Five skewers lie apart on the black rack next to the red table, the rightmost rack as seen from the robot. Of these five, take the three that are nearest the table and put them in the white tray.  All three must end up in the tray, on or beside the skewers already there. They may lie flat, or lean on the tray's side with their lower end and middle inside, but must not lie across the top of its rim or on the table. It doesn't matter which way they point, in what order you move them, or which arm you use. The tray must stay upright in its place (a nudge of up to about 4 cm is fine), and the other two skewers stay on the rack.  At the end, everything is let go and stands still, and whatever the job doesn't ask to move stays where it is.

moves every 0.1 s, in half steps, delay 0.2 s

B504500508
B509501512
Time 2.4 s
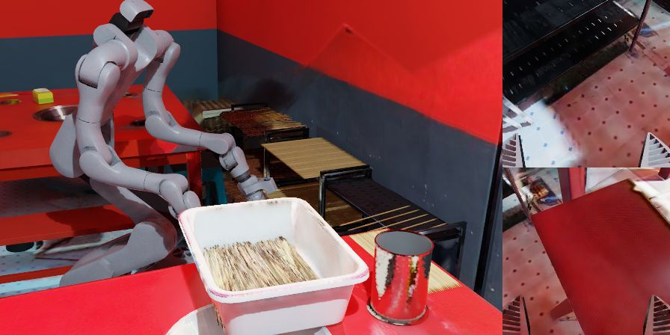C520 R492759661552584481470497405119e381656711 L525757780552585488473503404118e413655821 E500539

B513501516
B517501519
B519501520
B520501520
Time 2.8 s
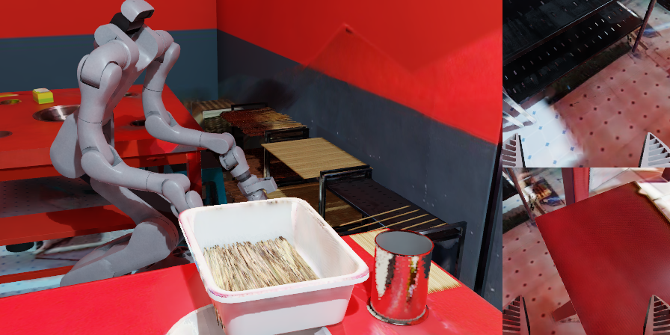C520 R495759663552583482472497404119e383656710 L526757782552585489475503403118e413655821 E500539

B521502520
B521502520
B521502520
B521502520
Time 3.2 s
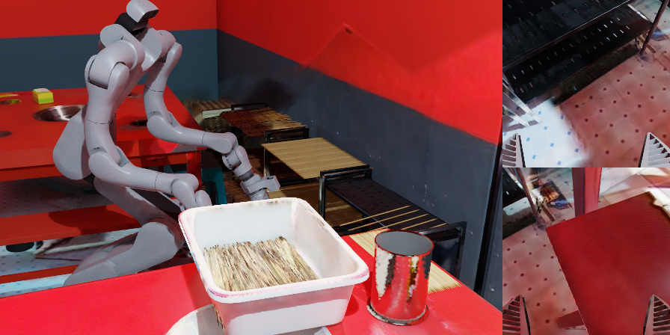C520 R503759665553583484476497403119e389656708 L529757786552585491479503402118e415655820 E500539

B521502520
B521502519
B521502520
B521502520
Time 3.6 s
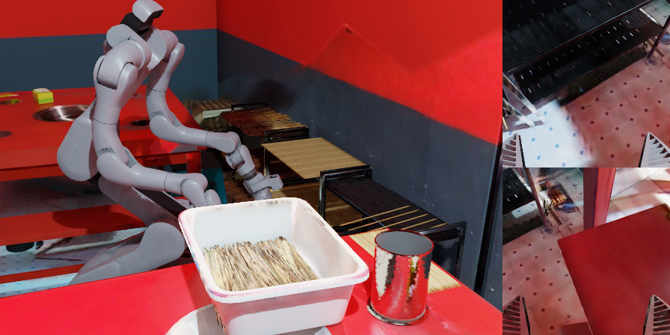C520 R512759669553583486480497402119e396656706 L533757790552585493483503401118e417655819 E500539

B520502520
B520502520
B520502520
B520502519
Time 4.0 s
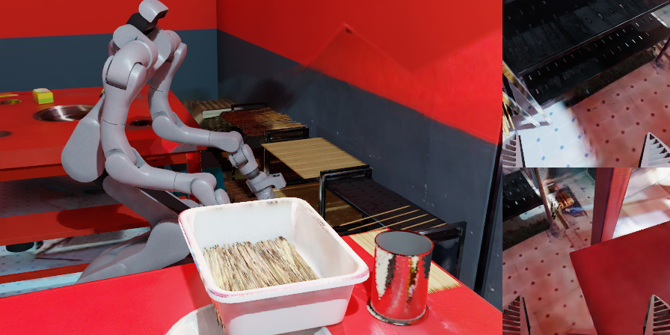C520 R519759672554583489484497401119e402656705 L536757794553585496487503401118e419655819 E500539

B521502520
B521502520
B521502520
B521502520
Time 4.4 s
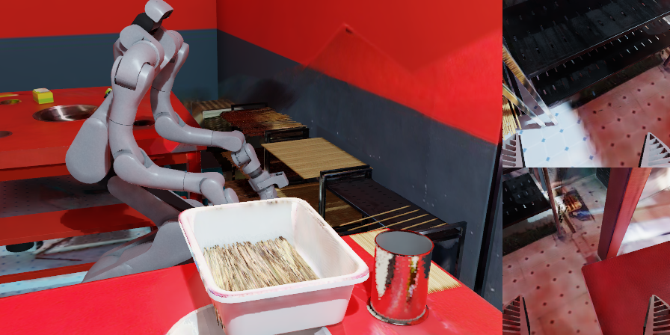C520 R527759676554583491488497401119e408656704 L538757799553585498491503400118e421655818 E500539

B521502520
B521502520
B521502520
B521502519
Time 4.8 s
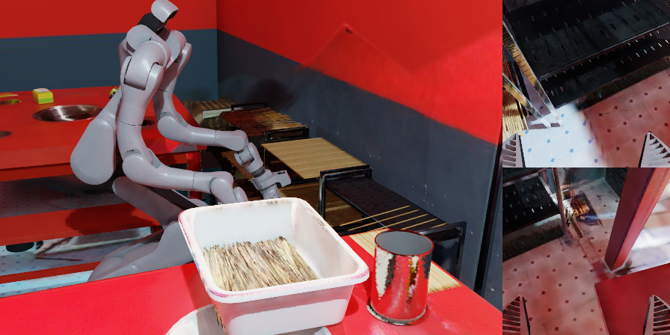C520 R533759679555583492491497400119e414656703 L541757802553585499495503400118e422655818 E500539

B521502520
B521502520
B521501520
B520501520
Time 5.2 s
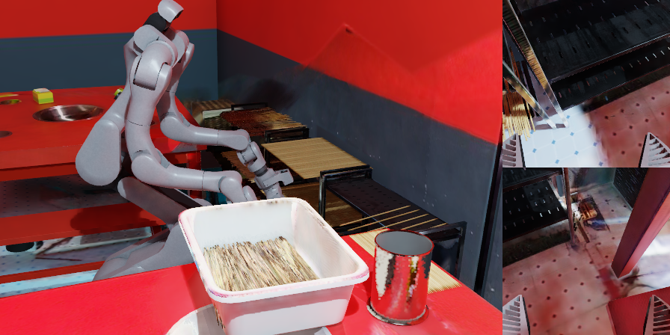C520 R541759683555583495495497400119e420656703 L543757807553585501498503400118e424655818 E500539

B520501520
B520501519
B521502520
B521502520
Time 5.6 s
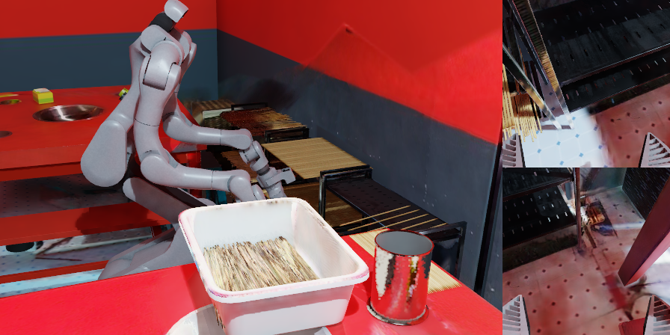C520 R548759687555583497499497400119e427656702 L545757811553585503502503400118e426655818 E500539

B517501514
B512501508
B507501504
hold
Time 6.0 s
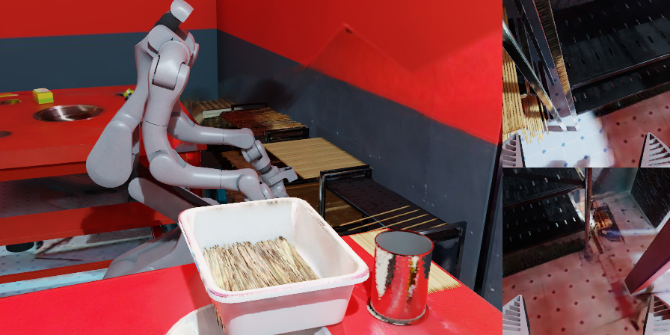C520 R554759691555583498502497400119e432656702 L548757815553585505505503400118e428655817 E500539

hold
hold
hold
E357501
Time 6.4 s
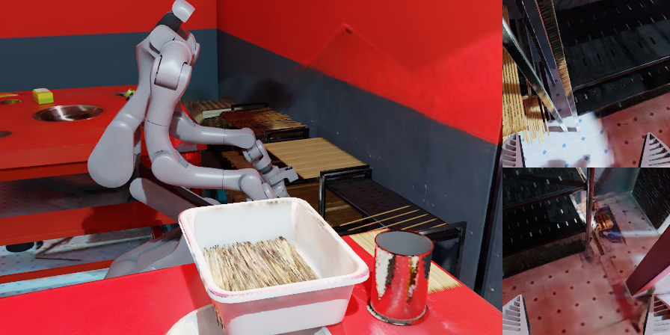C520 R554759692555583499503497400119e433656702 L548757815553585505506503400118e429655817 E494539

E357501
E397500
E471500
hold
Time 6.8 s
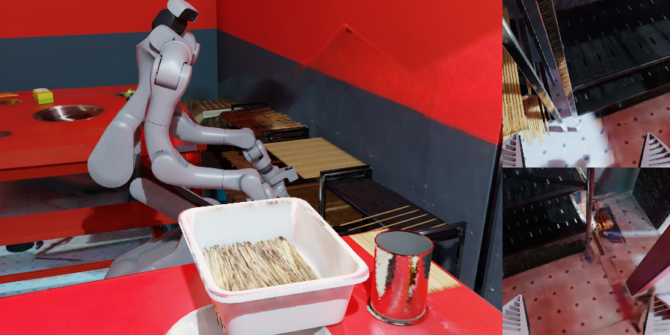C520 R554759692555583499503497400119e433656702 L548757815553585505506503400118e429655817 E476539

hold
R509492496501498497500e503502492
R533468491501494493500e506504467
R564434481503488486500e515506436
R590402477502480482500e525504406
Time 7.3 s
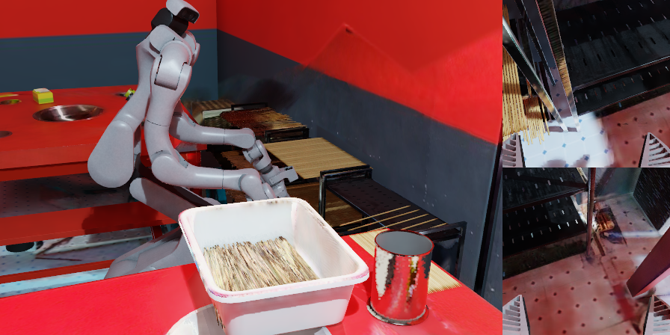C520 R556757692556583501504498400119e434656698 L548757815553585505506503400118e429655817 E471539

R597376485503472480500e533498383
R589360497501466480500e537486371
R570358509500462483500e539472366
R547366522499462487500e541460370
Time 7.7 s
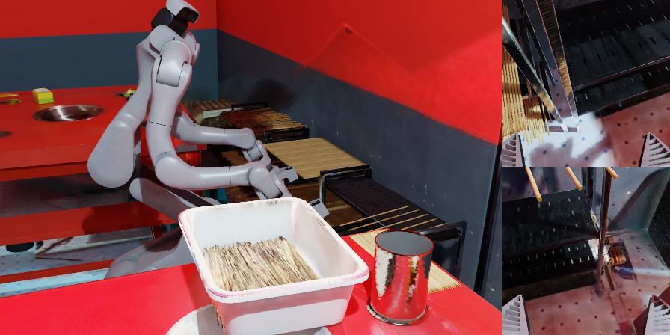C520 R575731692566573517525501403119e439654676 L548757815553585505506503400118e429655818 E471539

R524382527498464490500e538452384
R504404526496468495500e533450403
R494430524497474497500e527456427
R494458511496484500500e518470454
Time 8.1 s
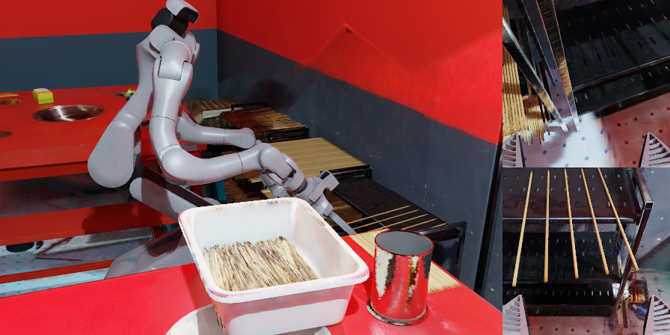C520 R578711699564570532545500411119e445648659 L548757815553585505506503400118e429655818 E471539

R497484503498492501500e510486481
R500494500
hold
R505498496
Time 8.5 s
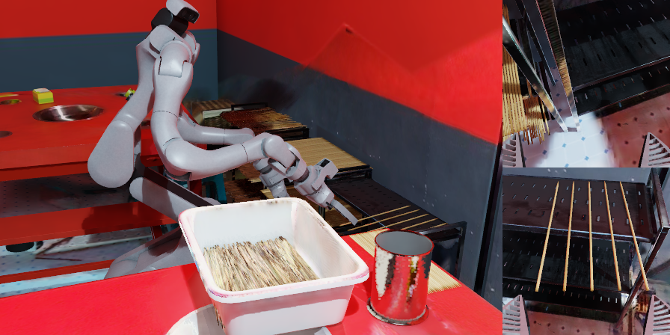C520 R577706701561570537552499414119e447643651 L548757815553585505506503400118e429655818 E471539

R503500497
R502500495
R500500496
R501500497
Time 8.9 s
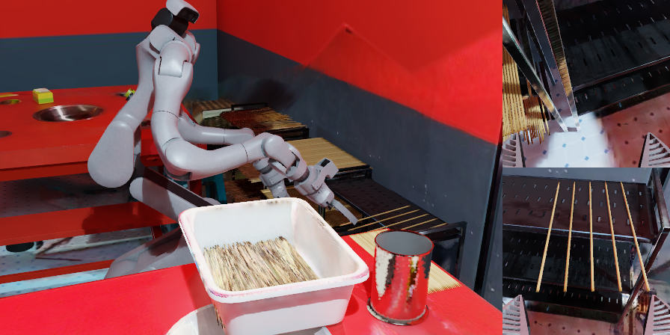C520 R577706700562570536552499414119e448643652 L548757815553585505506503400118e429655818 E471539

R503500497
R500502496
R500500496
R503500497
R503500497
R500502496
R501502497
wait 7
R516510507498500501460
R531518513498500501460
R558524522498502501460
R576532530498502501460
R592532537498502501466
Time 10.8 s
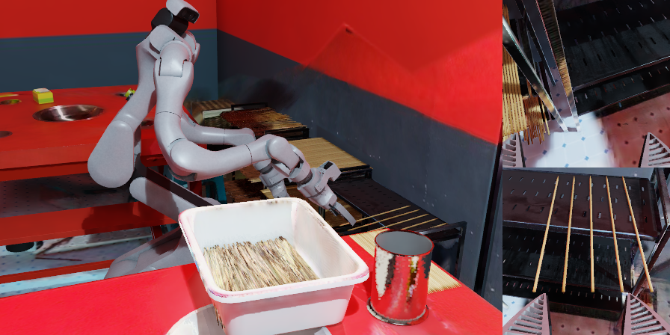C520 R581712703560572535552498415067e454644655 L548757815553585505506503400118e429655818 E471539

R600530540498500501490
R593528540
R585526535501502497500
R561526529
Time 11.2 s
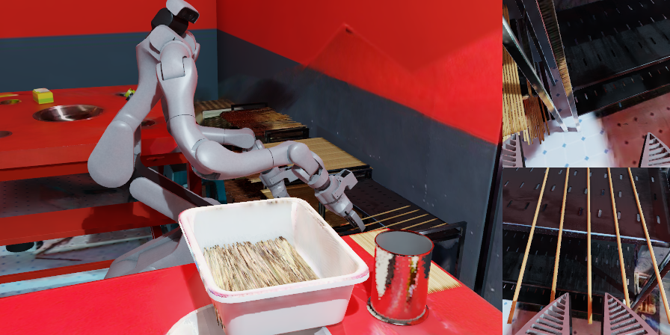C520 R596722710558575533552498415032e468646664 L548757815553585505506503400118e429655817 E471539

R547522526
R533516519
R524510516
R514502509
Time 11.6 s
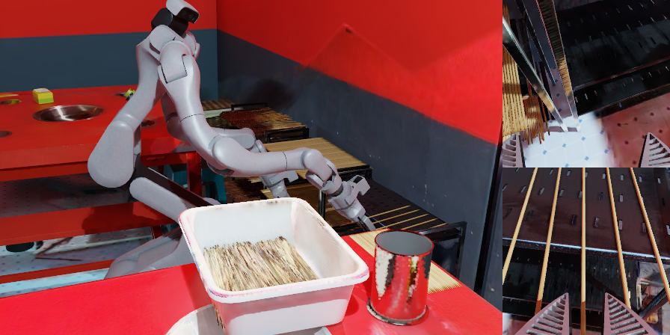C520 R605728714558574533551498414032e477645672 L548757815553585505506503400118e429655817 E471539

R507498506
R506496504
R504496505
R504496505
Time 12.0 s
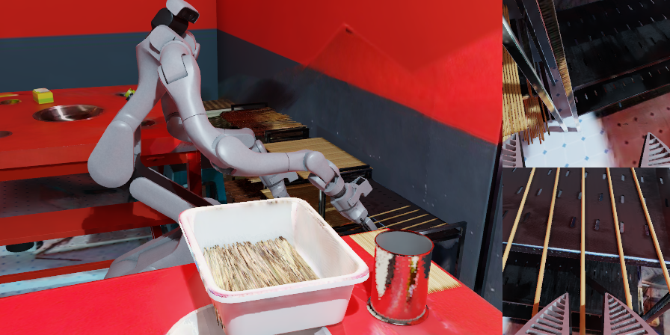C520 R606729714558574533551498414032e478645673 L548757815553585505506503400118e429655817 E471539

R504496505
R504496505
R504496505
R504496505
R501496504
hold
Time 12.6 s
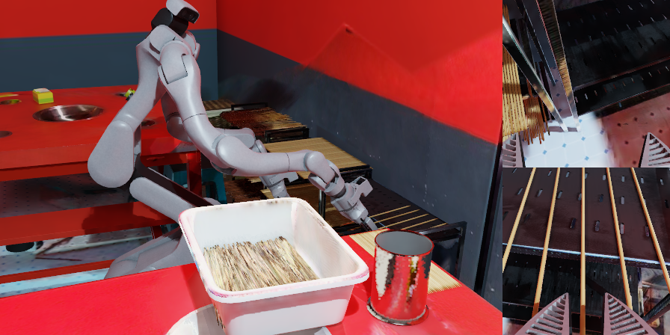C520 R607729715559574533551498414032e479645673 L548757815553585505506503400118e429655817 E471539

hold
hold
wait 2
R499502498501500502469
R499502498501500502469
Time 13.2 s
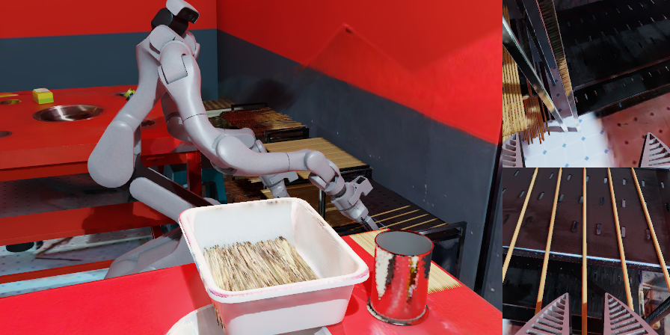C520 R607728715559574533551498414032e479645673 L548757815553585505506503400118e429655817 E471539

R499500498500500500487
hold
hold
R499504496
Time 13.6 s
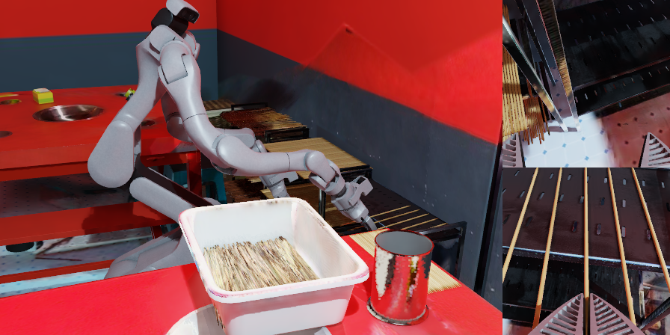C520 R607728716559574534552498414003e479645673 L548757815553585505506503400118e429655817 E471539

R499482496
R499460496503500497498
R494432490506500493498
R485418484506500493498
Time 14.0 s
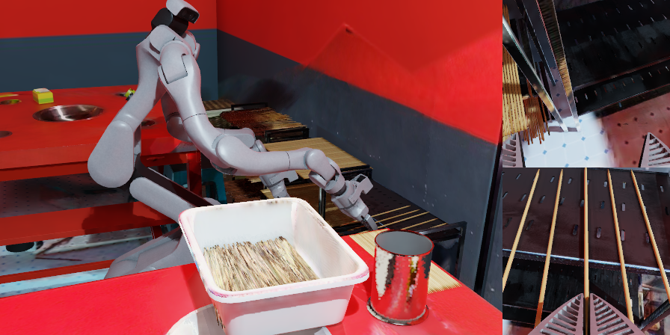C520 R608724715560572534552498414003e478645671 L548757815553585505506503400118e429655817 E471539

R481414480506498493498
R479422478506498493498
R479446480504498494498
R481466486503498497498
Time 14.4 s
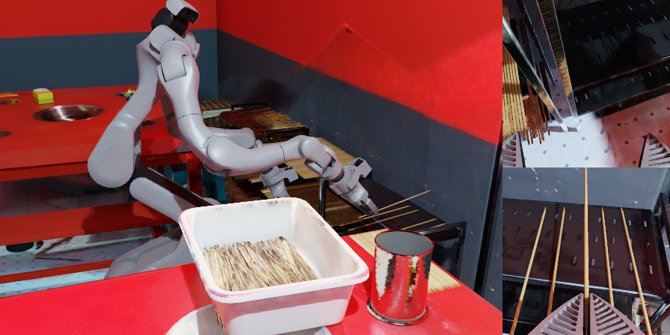C520 R606705712564566538552499415003e473644665 L548757815553585505506503400118e429655818 E471539

R488488492
R492500497
R494504502
R496502501
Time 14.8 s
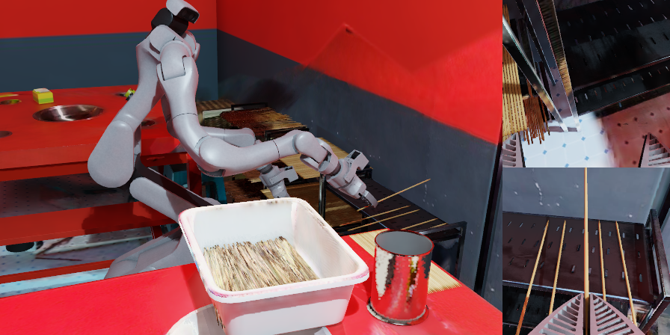C520 R604701710565565539553498415003e470644661 L548757815553585505506503400118e429655818 E471539

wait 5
R489486483503506497498
R479470468506512493498
R456458449509518490498
R443448437513520489498
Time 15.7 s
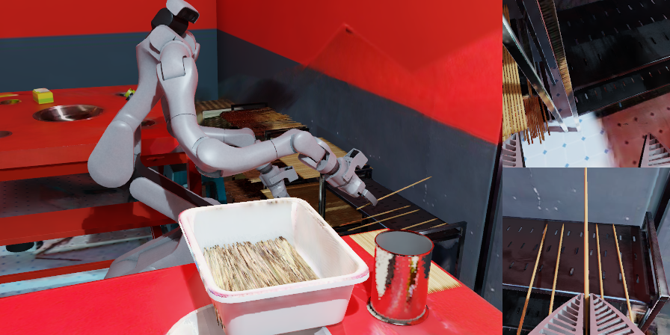C520 R604696707569562538549499413003e465644659 L548757815553585505506503400118e428655818 E471539

R431446428515524488498
R429438425516526485498
R426436426518526484498
R428436425519526484498
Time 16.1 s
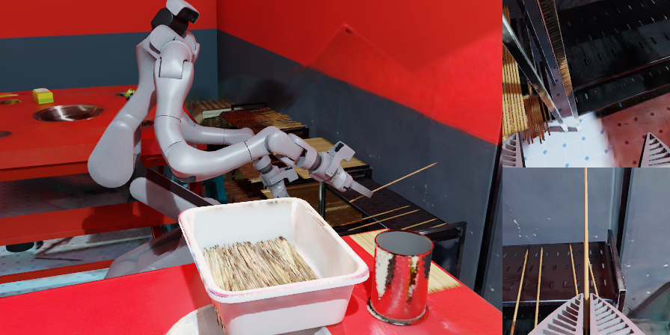C520 R594680691581550530533504406003e446647658 L548757815553585505506503400118e428655818 E471539

R429434425519528484498
R431432422518528484498
R429430418518528484498
R430432416518530484498
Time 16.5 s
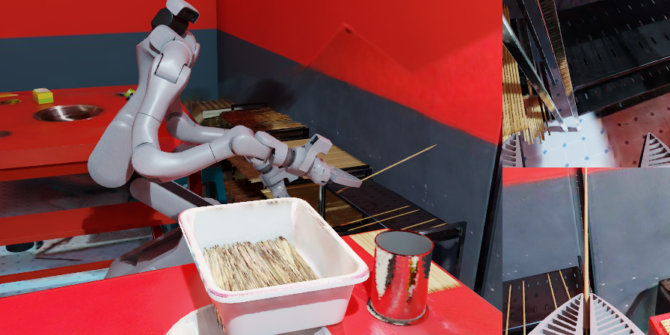C520 R582664674591536518515512402003e424648663 L548757815553585505506503400118e429655818 E471539

R427438413515530488498
R423442408513530490498
R419452405509528494498
R416460402507528497498
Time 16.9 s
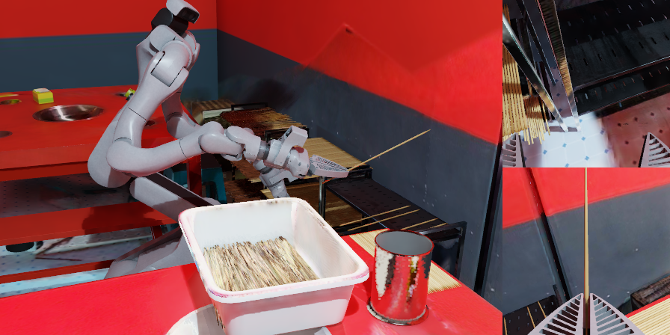C520 R568649655597526502497521402003e409646672 L548757815553585505506503400118e429655818 E471539

R412474402505528502498
R408484403502528506498
R405496406500526511498
R402502405499526513498
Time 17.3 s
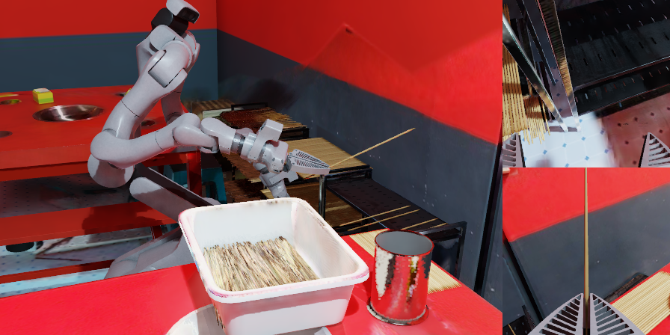C520 R551641635595526484478524406003e398643679 L548757815553585505506503400118e429655818 E471539

R402508405498526516498
R402512405498524516498
R403512407498524516498
R402512403496524517498
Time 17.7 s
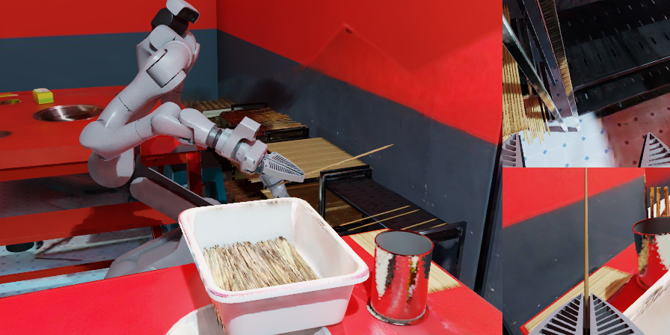C520 R532641615588534467459519411003e391638680 L548757815553585505506503400118e429655818 E471539

R402518405497524519498
R402524405499524520498
R406546415503520525498
R411568421505518530498
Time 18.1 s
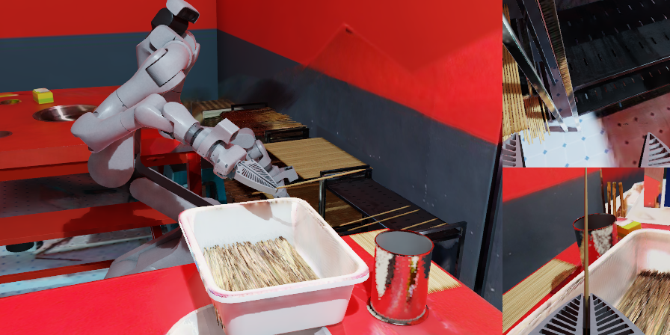C520 R512644595576543452443512419003e386632677 L548757815553585505506503400118e429655818 E471539

R428588442509512533498
R447598463513508533498
R466598484516504530498
R478590494515500528498e504464438
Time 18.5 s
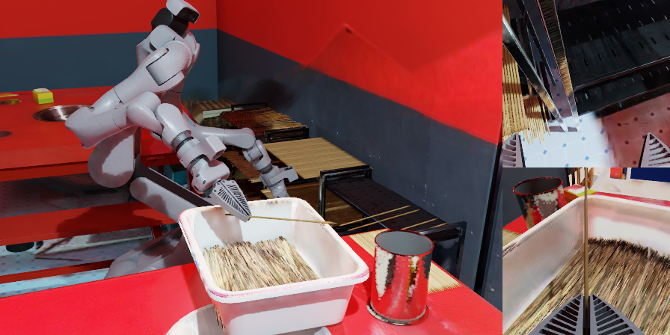C520 R497660583560561449433503426003e385627668 L548757815553585505506503400118e429655818 E471539

R487574499513498521498e498460447
R490558495509498518498
R495542498507500512498
R496532500504500509498
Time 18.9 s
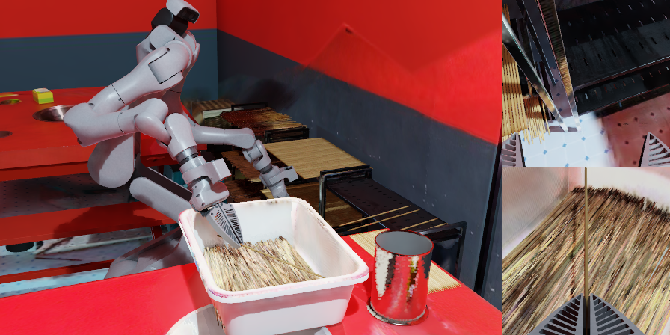C520 R493677582549575456433499426003e386622658 L548757815553585505506503400118e429655818 E471539

R498518501e497484486
R500508500e493484492
hold
hold
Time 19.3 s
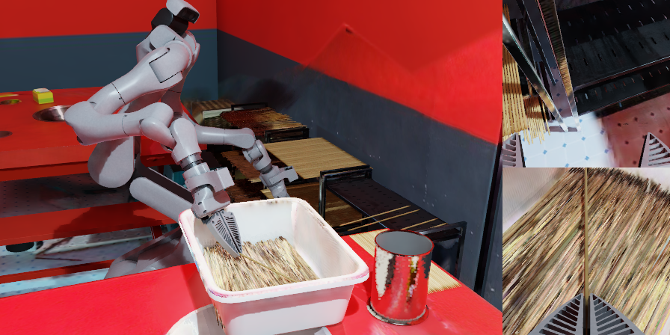C520 R492680583546577457433498425003e387621656 L548757815553585505506503400118e429655818 E471539

hold
R502502499502500499530
R500500500500500500530
R500500500500500500521
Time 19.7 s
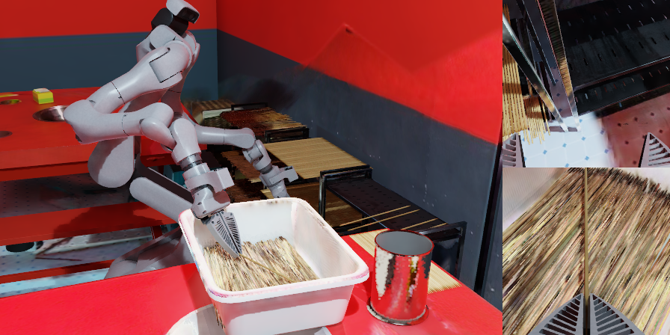C520 R492680583546577457433498425011e386620655 L548757815553585505506503400118e429655818 E471539

hold
hold
hold
hold
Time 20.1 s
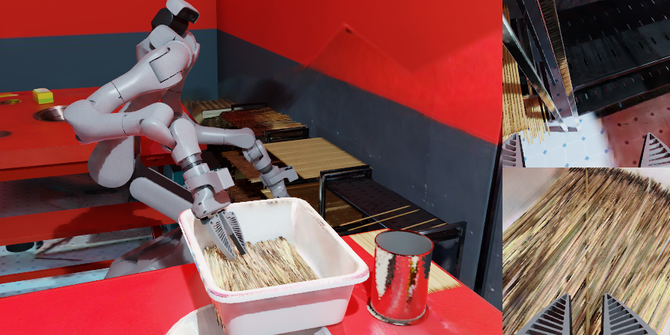C520 R492680583546577457434498425031e385620656 L548757815553585505506503400118e429655818 E471539

R504474499494502491500
R509448496490502485500
R518414497485500474500
R527392502480500467500
R546388525482496460500
R564390543483492457500
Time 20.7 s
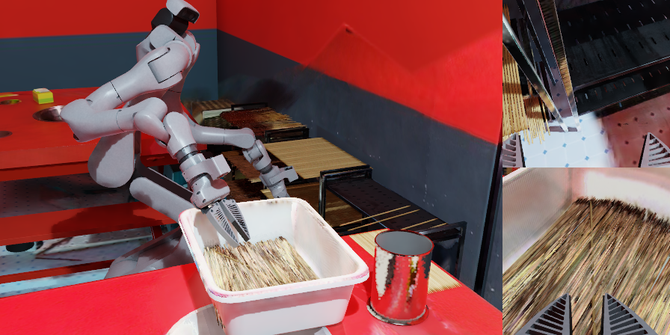C520 R497665583558564450434502425031e382622665 L548757815553585505506503400118e429655818 E471539

R581418565490486463500
R594444585496482469500
R600468594501478476500
R601482598503476480500
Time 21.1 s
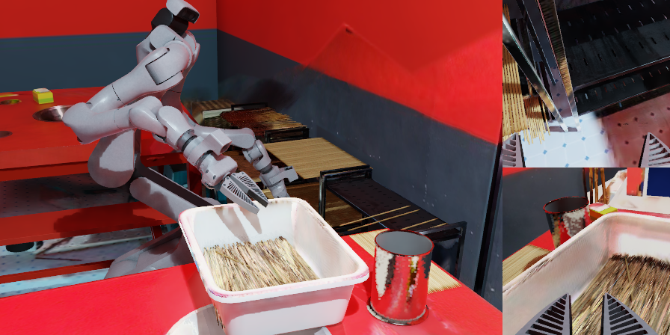C520 R515648598579542455446513417031e382629678 L548757815553585505506503400118e429655818 E471539

R601490598503476481500
R603488597503476481500
R603488597503476481500
R603490597502476482500
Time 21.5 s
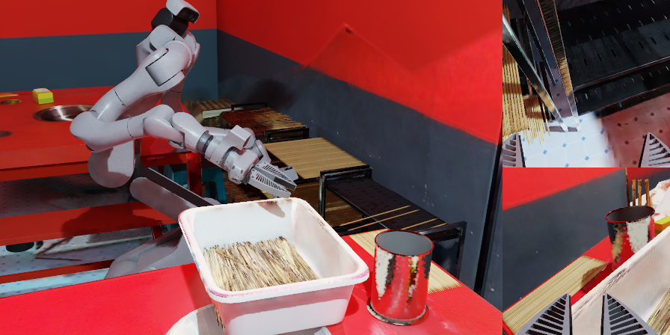C520 R533647617589535469461521410031e387634680 L548757815553585505506503400118e429655818 E471539

R601500598501474487500
R599508598498472490500
R595524598496470495500e559532470
R592534597494470500500e565530464
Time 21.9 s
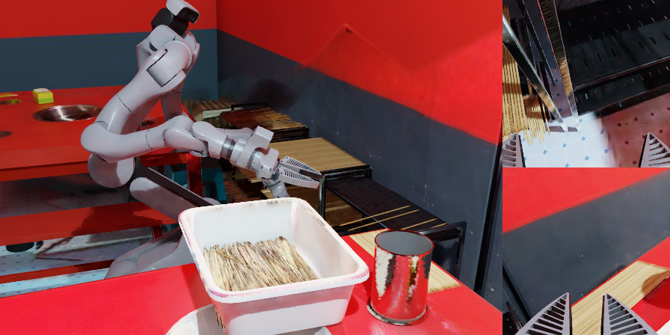C520 R552649638595527487480525405031e395640678 L548757815553585505506503400118e429655818 E471539

R586552593491468506500
R581564591487466510500
R572578585482466516500
R568586580481466518500
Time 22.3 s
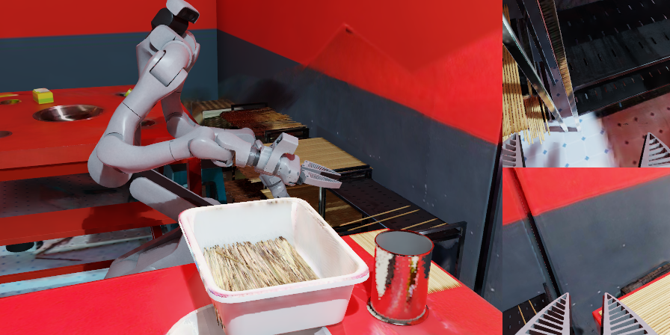C520 R569660658595530507501520402031e408644669 L548757815553585505506503400118e429655818 E471539

R562592576478466521500
R560594571477466522500
R561592566477466522500
R563592561477468522500
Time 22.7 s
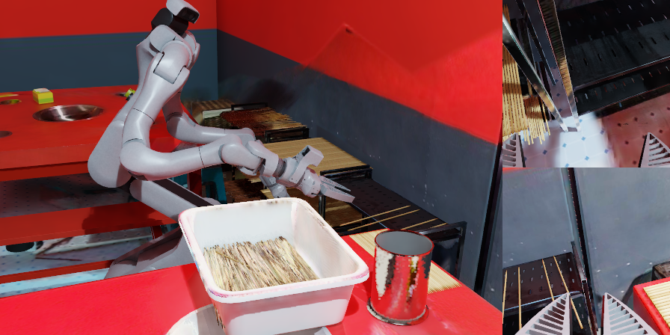C520 R579682676585547525523510403031e426645658 L548757815553585505506503400118e429655818 E471539

R561578551478472520500
R559562541479474517500
R553542531483480511500
R549528520488486507500
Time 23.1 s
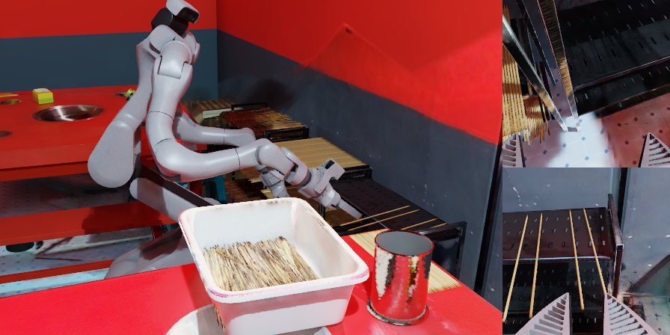C520 R586703691568564535544503410031e447643652 L548757815553585505506503400118e429655818 E471539

R534518515491490506500
R526510507493492503500
R517502500
R511496496
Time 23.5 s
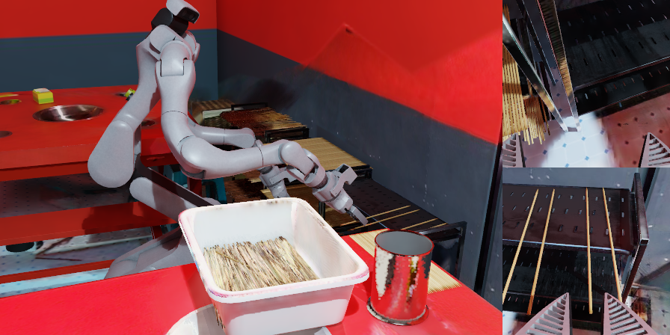C520 R592709695562569537552500414031e459642652 L548757815553585505506503400118e429655818 E471539

R507494497
R506496498
hold
hold
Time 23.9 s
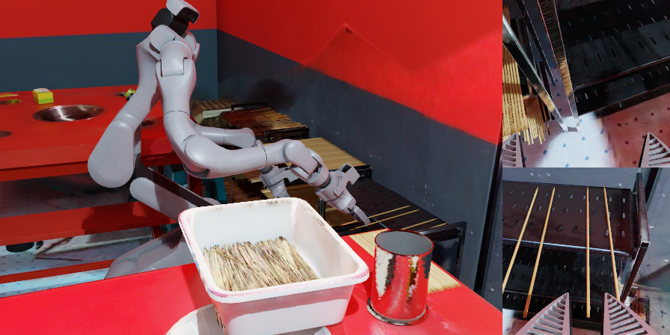C520 R593709695562569537552499415031e462642653 L548757815553585505506503400118e429655818 E471539

hold
R514512507499500503500
R527526515
R551536525498502505500
R567544534498502505500
R573540538499502503500
